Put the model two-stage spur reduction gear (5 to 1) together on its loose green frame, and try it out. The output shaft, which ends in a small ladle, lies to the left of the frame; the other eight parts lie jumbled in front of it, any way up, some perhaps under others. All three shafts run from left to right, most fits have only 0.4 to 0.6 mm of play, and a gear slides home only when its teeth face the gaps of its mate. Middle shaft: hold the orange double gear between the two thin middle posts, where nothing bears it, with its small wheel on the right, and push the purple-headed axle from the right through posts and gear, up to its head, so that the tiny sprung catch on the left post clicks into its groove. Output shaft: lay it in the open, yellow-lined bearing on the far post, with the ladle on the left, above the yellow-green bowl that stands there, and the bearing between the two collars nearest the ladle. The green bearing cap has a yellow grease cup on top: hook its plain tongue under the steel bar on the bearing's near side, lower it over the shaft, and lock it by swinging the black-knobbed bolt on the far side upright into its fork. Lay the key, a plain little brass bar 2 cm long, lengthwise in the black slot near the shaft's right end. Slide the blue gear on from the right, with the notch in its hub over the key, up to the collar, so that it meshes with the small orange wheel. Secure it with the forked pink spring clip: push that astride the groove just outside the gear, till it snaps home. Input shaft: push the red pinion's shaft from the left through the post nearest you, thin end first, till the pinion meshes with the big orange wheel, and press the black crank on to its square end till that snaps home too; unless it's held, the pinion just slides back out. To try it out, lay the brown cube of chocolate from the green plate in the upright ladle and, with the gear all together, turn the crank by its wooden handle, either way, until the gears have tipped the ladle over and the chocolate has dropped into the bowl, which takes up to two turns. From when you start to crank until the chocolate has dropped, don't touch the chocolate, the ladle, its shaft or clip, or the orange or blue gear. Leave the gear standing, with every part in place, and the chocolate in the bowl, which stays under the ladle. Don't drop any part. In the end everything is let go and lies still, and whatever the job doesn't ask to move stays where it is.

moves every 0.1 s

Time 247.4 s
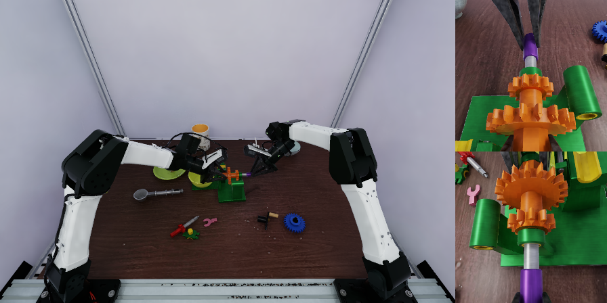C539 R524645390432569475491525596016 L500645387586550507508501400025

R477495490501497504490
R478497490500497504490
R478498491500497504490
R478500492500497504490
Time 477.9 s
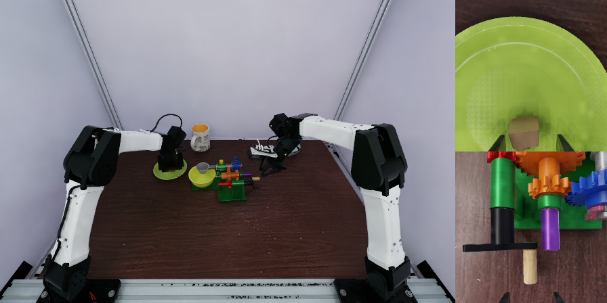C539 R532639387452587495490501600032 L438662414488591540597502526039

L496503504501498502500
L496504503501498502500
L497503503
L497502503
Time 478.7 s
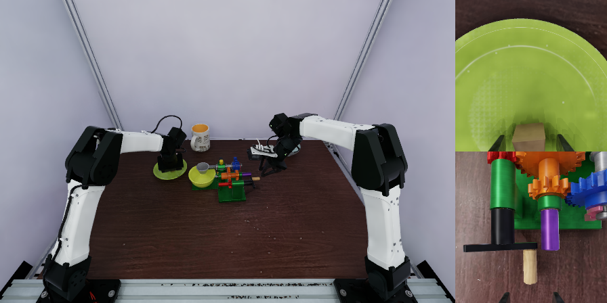C539 R532639387451587495490501600032 L437663414485590541596504527039

L501498501
hold
L501498501
L501498501
L501498501
hold
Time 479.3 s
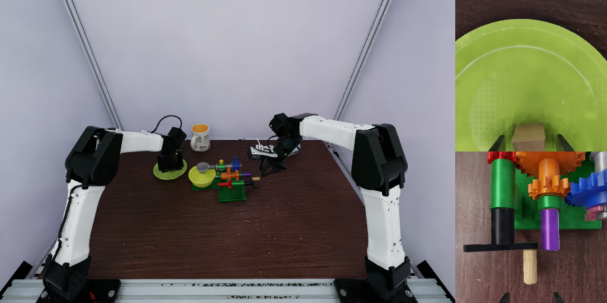C539 R532639387451587495490501600032 L437663415485590541596504527039

L501498501500500499472
L501498501500500499472
L501499501500500500481
L501499500500500500491
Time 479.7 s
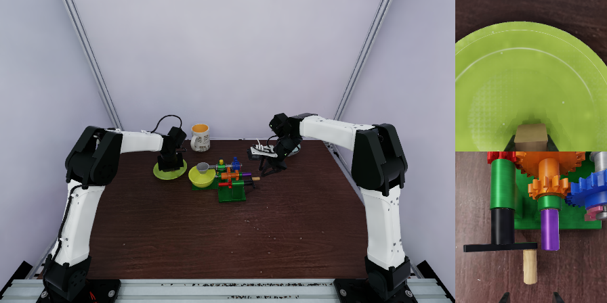C539 R532639387451587495490501600032 L437662415485590541596503528021

L500500500500500500491
L500501499499500500491
L500501498
L500501497
L498497493497500501490
L497493490496500501490
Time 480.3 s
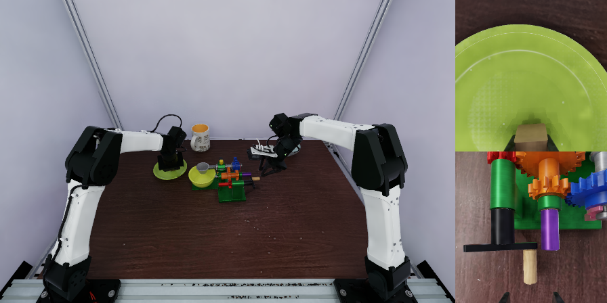C539 R532639387451587495490501600032 L437662415485590541596503528021

L501479488495504501490
L505465488495507501490
L519444488496517499490
L531429486498526498490
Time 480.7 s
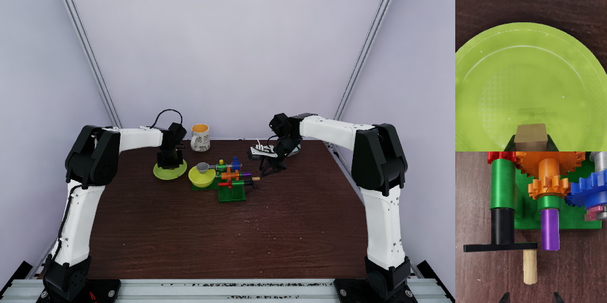C539 R532639387451587495490501600032 L438657414486592537597506523021

L549418480501538496490
L562414476504547495490
L573426471507553495490
L577439470509556495490
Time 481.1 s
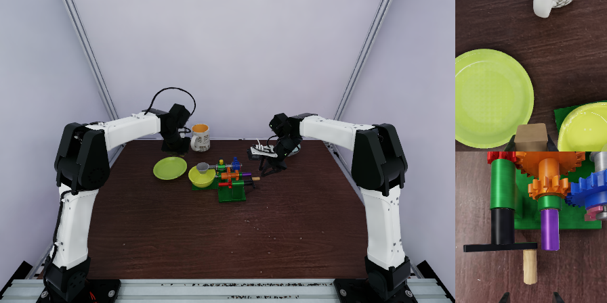C539 R532639387451587495490501600032 L454635411506590543599501485021

L568464469509552496490
L561478471509547496490
L548491476509537496490
L538499478508530496490
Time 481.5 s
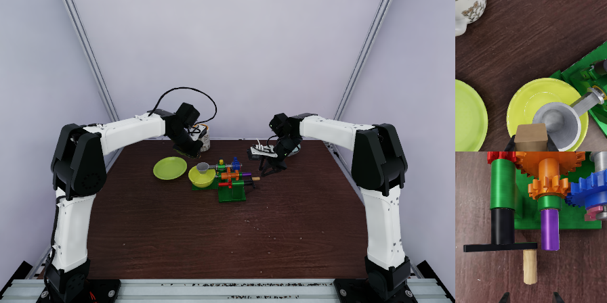C539 R532639387451587495490501600032 L470633403524588541585501448021

L526503484507521497490
L520502489506515496490
L514499493506510496490
L511497495505507496490
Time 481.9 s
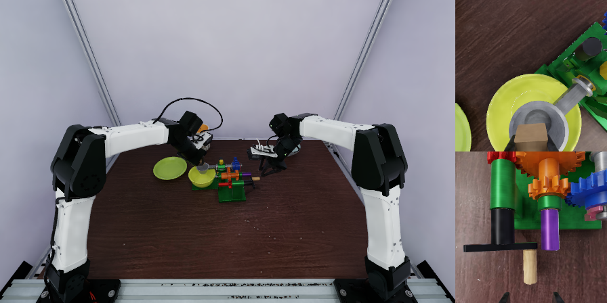C539 R532639387451587495490501600032 L473639400528588538579502439021

L509495495504506496490
L508492495504506496490
L508491495503505496490
L508490494503505496490
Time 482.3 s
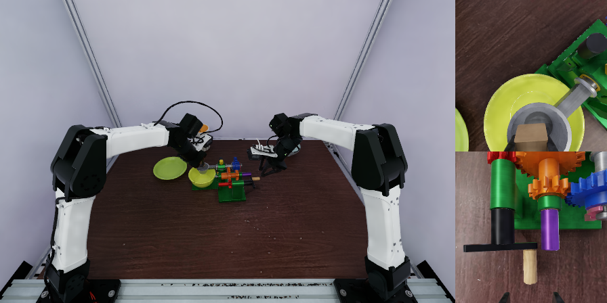C539 R532639387451587495490501600032 L473640400528588539579502439021

L508489494503505496490
L508489494503505496490
L507489493503505496490
L507488493503505496490
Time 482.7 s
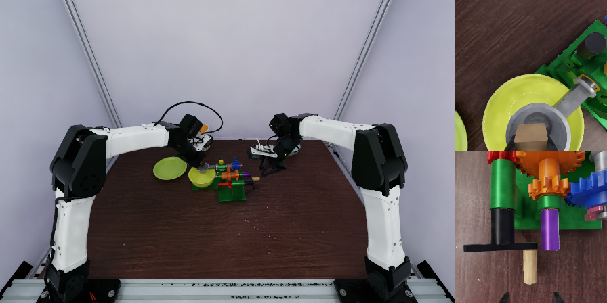C539 R532639387451587495490501600032 L474641400529587539579501438021

L506488495502505497490
L506488498503503497490
L505493500502502498490
L503498500
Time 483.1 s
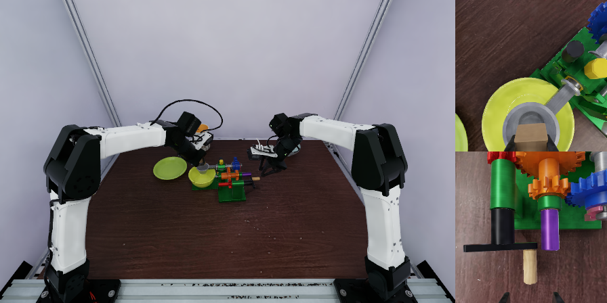C539 R532639387451587495490501600032 L475637399533585540577501436021

L501502499
L499503499
L498503499
L498503499
L498503499
L499503499
L499503500
L499502500
L499502500
L499502500
L499504500499501501490
L499506500
L498511501497503501490
L499517500496504502490
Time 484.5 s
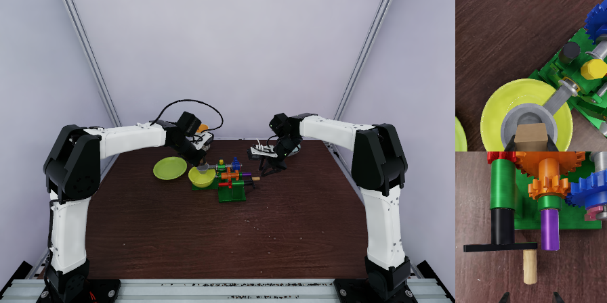C539 R532639387451587495490501600032 L476637399534585540576501434020

L499521501496504502490
L499526501495504502490
L498529502495502502490
L498528503496501502490
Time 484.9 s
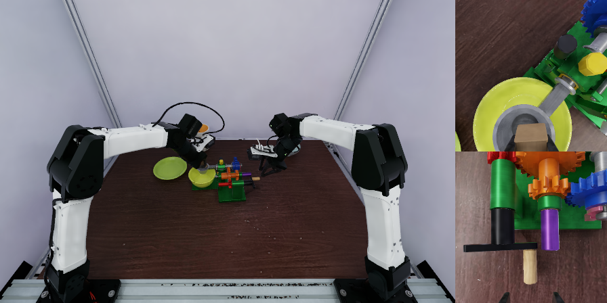C539 R532639387451587495490501600032 L476640398534586537573500432020

L497525503496500501490
L497522503497500501490
L497519503
L497517503
